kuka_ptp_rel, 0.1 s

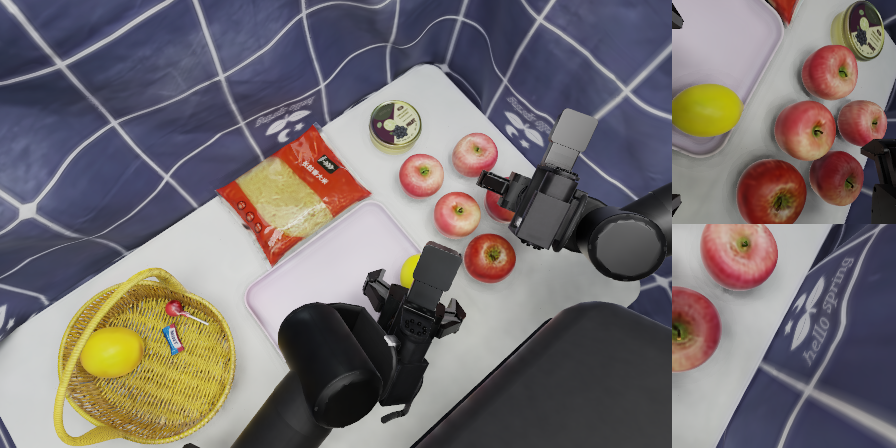R joints -17 -81 81 -140 -102 -52 -81, 226 -381 92, 25 -44 -87, -87 -49 0, 107. L joints -22 18 -67 -125 66 70 49, 205 -138 96, 30 -53 -79, -87 -50 0, 106. Camera 168 45 832, 25 -19 -95, -60 -80 0

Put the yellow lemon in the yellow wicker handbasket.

R: PTP_REL {A1 -0.10, A2 -0.21, A3 -0.08, A4 -0.52, A5 0.26, A6 -0.01, A7 -0.54}
R: GRIP(106.3)
L: PTP_REL {A1 -0.72, A2 0.24, A3 -0.61, A4 0.15, A5 0.47, A6 -0.52, A7 0.29}
L: GRIP(106.6)
